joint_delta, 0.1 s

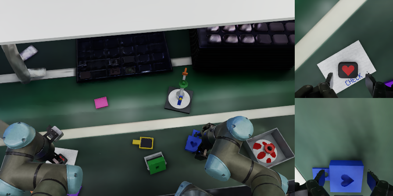R joints 55 -103 154 -140 -76 -99, 311 -232 28, 11 23 -97, -91 42 0, 78. L joints 79 -104 146 -134 -90 -146, 309 339 62, 1 -1 -100, -69 -72 0, 63. Camera 72 2 1024, 43 -5 -90, -11 -99 0

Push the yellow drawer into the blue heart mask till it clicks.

R502507502491500502501
